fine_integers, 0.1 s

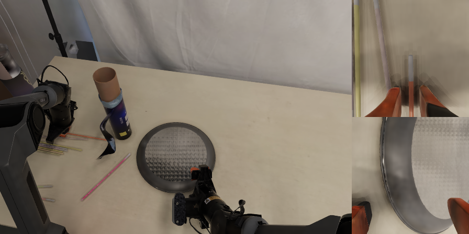R 242 11 40, 60 36 -71, 71 16 68, 80. L 361 488 13, -1 28 -96, 100 -1 -1, 14. Camera -24 16 725, 59 11 -80, 19 -98 0
24232,1122,3976,15685,21494,9963,7976,36093,48759,1302,-20776,-20537,-2788,1443

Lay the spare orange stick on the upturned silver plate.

24617,1039,4667,15588,21217,10192,7996,36131,48787,1301,-20776,-20536,-2821,1370
